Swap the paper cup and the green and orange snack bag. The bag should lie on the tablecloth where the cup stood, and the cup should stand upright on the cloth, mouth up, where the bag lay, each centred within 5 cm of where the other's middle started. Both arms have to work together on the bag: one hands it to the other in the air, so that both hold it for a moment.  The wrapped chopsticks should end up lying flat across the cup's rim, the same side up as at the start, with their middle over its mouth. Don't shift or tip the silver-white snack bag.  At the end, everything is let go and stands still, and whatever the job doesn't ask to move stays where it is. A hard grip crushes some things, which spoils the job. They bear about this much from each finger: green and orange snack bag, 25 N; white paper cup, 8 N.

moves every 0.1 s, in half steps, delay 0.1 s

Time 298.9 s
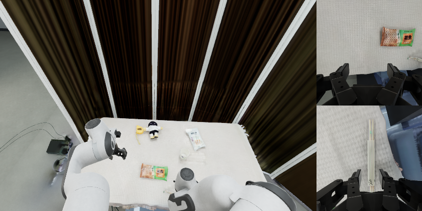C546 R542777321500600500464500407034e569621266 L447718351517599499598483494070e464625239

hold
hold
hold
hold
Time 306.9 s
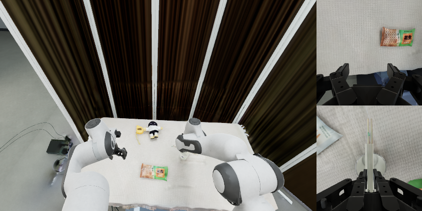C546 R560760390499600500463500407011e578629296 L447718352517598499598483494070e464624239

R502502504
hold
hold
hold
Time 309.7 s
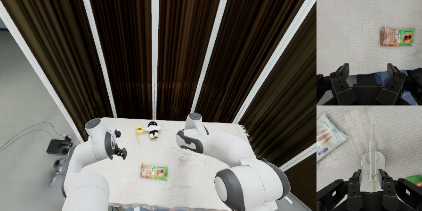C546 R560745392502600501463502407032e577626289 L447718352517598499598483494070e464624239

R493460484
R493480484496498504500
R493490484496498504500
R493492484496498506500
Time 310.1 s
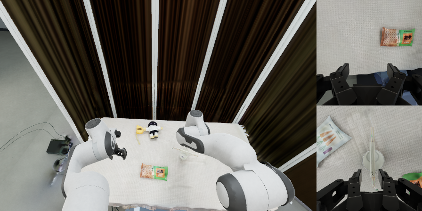C546 R560741391502600502463503407032e577625285 L447718352517598499598483494070e464624239

R493492484496498506500
R496490486
R498490490
R500492492
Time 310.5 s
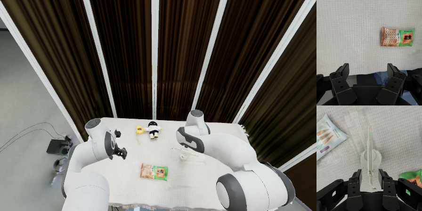C546 R559741390500600500463500407032e577624285 L447718352517598499598483494070e464624239

R502496494
R502500496
R504502496
R504504498
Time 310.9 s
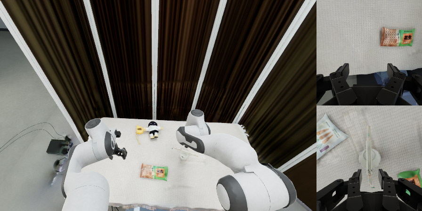C546 R559740389500600500464500407032e577624284 L447718352517598499598483494070e464624239

hold
hold
hold
R498500504
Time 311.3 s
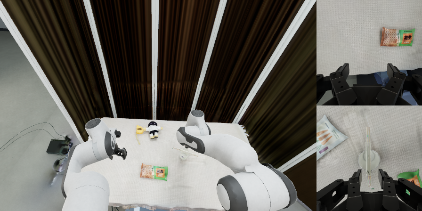C546 R559740389500600500464500407032e577624284 L447718352517598499598483494070e464624239

R498500504
R498500504
R498500504
hold
hold
R500500504
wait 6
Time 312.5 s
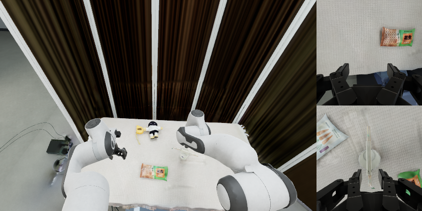C546 R559740389499600500464500407032e577624284 L447718352517598499598483494070e464624239

hold
hold
hold
hold
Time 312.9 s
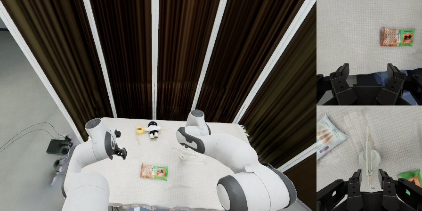C546 R559740389499600500464500407032e577624284 L447718352517598499598483494070e464624239

hold
hold
hold
hold
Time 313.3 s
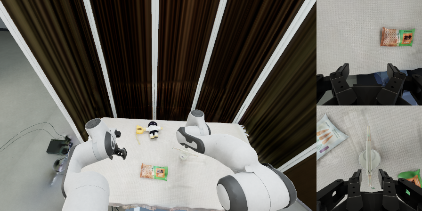C546 R559740389499600500464500407032e577624284 L447718352517598499598483494070e464624239

done
